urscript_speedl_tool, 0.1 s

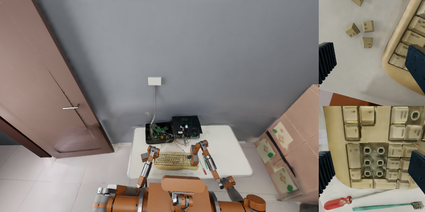R 308 1298 538, 0 100 0, 4 0 100, 70. L -91 1302 544, -3 100 7, 95 1 31, 71. Camera 1374, 0 71 70, 100 0 0

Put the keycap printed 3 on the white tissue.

speedl(in_tool([0.000, 0.000, 0.000, 0.00, 0.00, 0.00]), a=5) # right
rq_move(52) # right
speedl(in_tool([0.007, -0.006, 0.037, 0.01, 1.18, -0.05]), a=5) # left
rq_move(167) # left
